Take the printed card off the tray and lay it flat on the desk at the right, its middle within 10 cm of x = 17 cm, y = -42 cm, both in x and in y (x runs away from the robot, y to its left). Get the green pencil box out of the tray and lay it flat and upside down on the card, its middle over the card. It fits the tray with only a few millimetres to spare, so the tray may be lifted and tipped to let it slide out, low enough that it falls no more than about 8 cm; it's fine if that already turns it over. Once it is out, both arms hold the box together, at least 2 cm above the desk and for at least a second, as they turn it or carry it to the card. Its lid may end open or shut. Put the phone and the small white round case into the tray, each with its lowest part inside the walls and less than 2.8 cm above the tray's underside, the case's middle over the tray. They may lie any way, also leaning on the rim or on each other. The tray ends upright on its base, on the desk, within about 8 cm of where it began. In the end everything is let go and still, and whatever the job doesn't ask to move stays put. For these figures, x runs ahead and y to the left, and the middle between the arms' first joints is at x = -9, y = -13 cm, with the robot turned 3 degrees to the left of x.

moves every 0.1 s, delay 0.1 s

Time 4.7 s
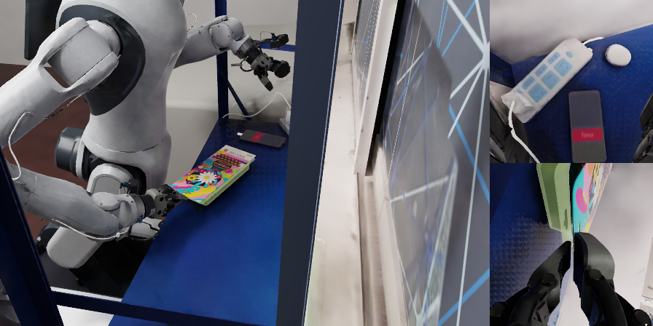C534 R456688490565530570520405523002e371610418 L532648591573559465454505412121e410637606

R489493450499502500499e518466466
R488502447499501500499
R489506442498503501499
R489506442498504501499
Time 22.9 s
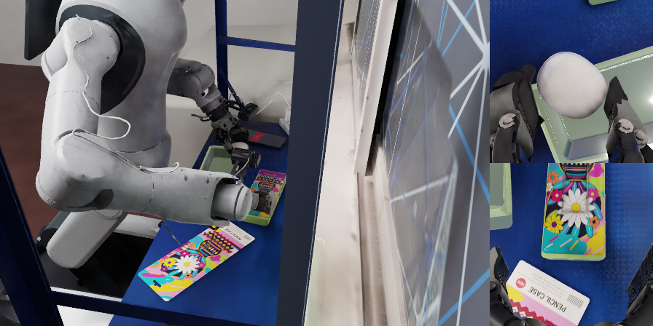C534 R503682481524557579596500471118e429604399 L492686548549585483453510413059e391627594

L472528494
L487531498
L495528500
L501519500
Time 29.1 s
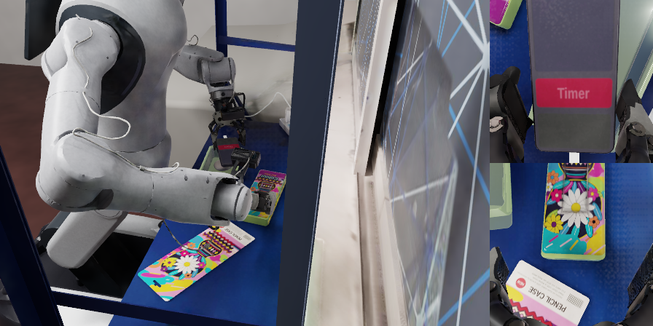C534 R503682481524557579596500471118e429604399 L485685543512584446401506488080e416627627

L483505466506520499490
L489510474511513499490e541517486
L495514482514507499490e540515486
L498517490516504498490
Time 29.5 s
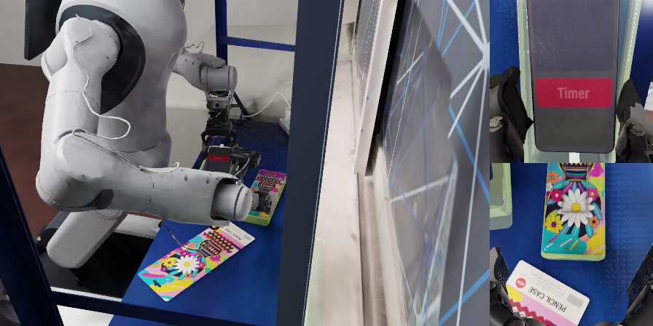C534 R503682481524557579596500471118e429604399 L478688532500590456401506513080e431633624

L499514492513501498490
L499510493510501499490e522507486
L500505497506501499484e519502496
L502502500
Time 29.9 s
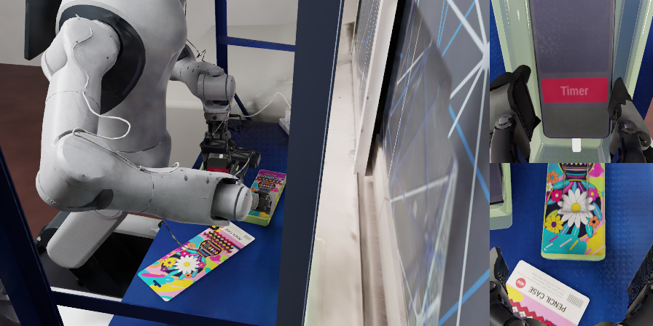C534 R503682481524557579596500471118e429604399 L477694529501596473402506517063e440637617

L501501501
L500500500
hold
hold
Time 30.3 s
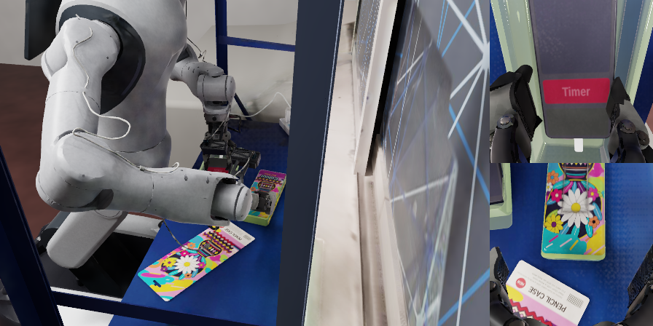C534 R503682481524557579596500471118e429604399 L477694529501596473402506517062e442638617

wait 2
L501490500
L502480499
L520480485496499501500e529499495
L536487474494499502500e544499486
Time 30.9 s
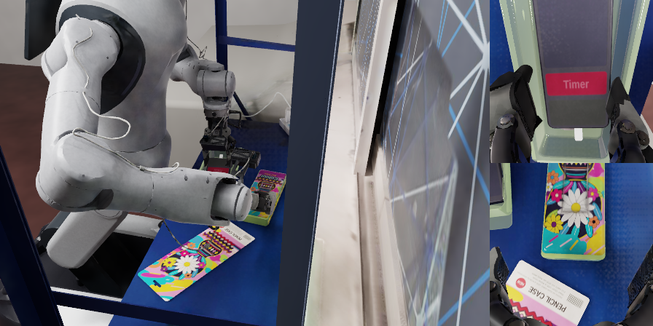C534 R503682481524557579596500471118e429604399 L479688526499596471401504516062e446638614

L550494473495501501509
L550498470495503502509
L554499475494506503533e549489480
L555499480494510503529e554481485
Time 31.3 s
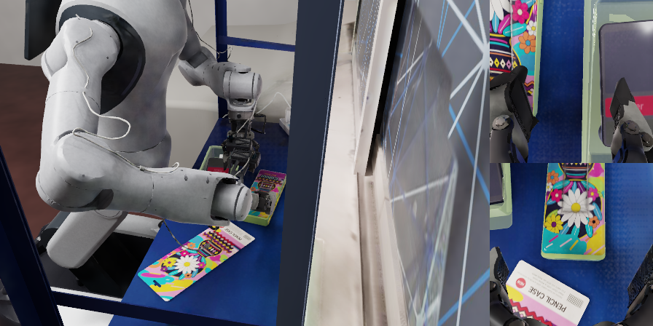C534 R503682481524557579596500471118e429604399 L497687514493593463402501522081e463636607

L551500490497509501537
L540500491497508501522
L520500494498504501512
L507499498e511492501
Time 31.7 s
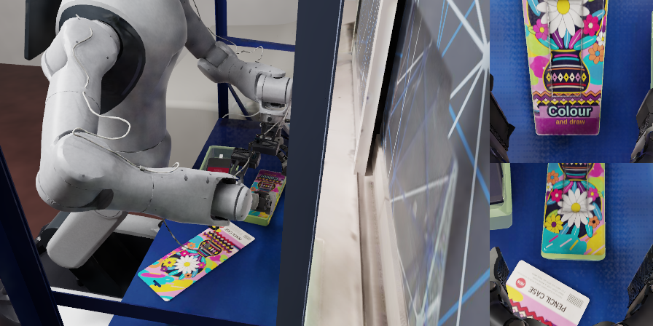C534 R503682481524557579596500471118e429604399 L513687511488591461406502533116e476632602

Le506494504
L501501502
hold
hold
